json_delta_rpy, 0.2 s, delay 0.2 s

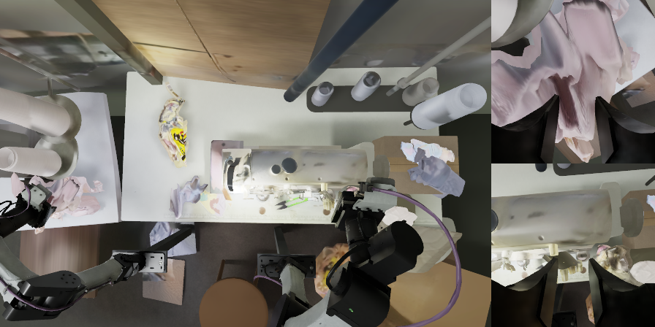R 272 -388 405, 77 -7 -63, -9 -100 0, 34. L 222 516 173, 46 -18 -87, -60 -79 -15, 39. Camera 299 -195 1068, 7 7 -100, 1 -100 -7

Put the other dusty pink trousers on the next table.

{"right": {"position": {"x": -0.7, "y": 20.0, "z": 1.0}, "rotation": {"roll": 0.1, "pitch": 0.0, "yaw": 1.9}, "grip": 0.40}, "left": {"position": {"x": 0.7, "y": 0.2, "z": -6.2}, "rotation": {"roll": -0.1, "pitch": 0.5, "yaw": -0.1}, "grip": 0.00}}
